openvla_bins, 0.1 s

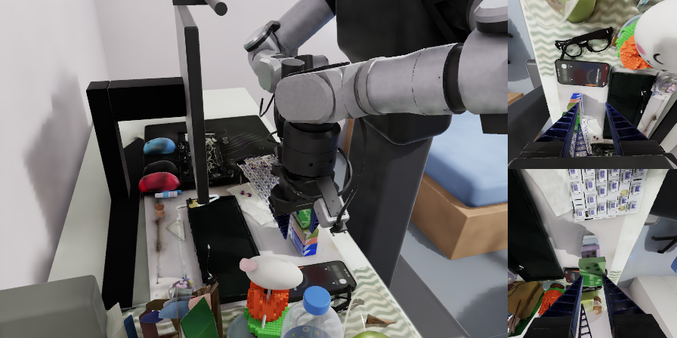R 111 86 791, 7 95 29, 96 -15 26, 37. L 86 119 695, -1 86 52, -95 15 -27, 53. Camera 574, 1 -86 -51

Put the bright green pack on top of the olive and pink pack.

128 132 131 128 128 128 0 128 128 128 128 128 128 133
